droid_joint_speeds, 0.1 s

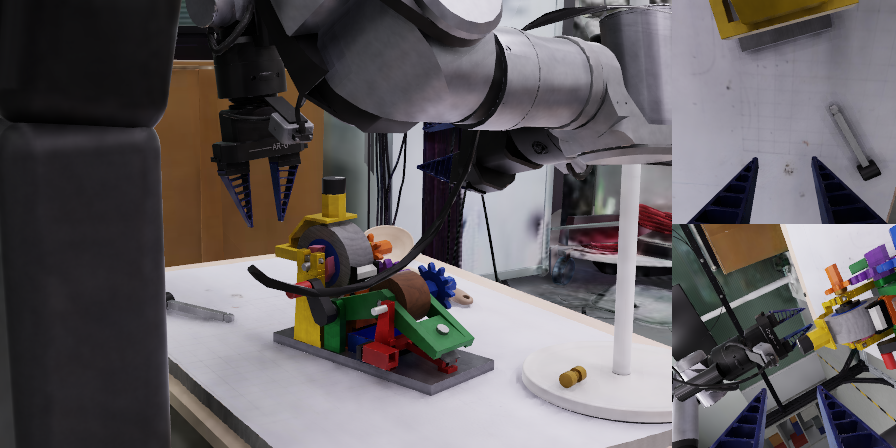R joints -22 -31 10 -78 -108 85 -73, 312 -58 251, -3 96 -28, -33 -28 -90, 41. L joints -54 74 -83 -126 52 57 100, 251 228 131, 8 -11 -99, -100 -6 -7, 43. Camera -261 -909 385, 47 86 -21, 88 -48 0

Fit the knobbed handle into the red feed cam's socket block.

[0.07, 0.03, -0.05, -0.04, -0.02, 0.00, -0.21, 0.59, 0.22, 0.08, 0.00, 0.01, -0.28, -0.17, -0.30, 0.57]
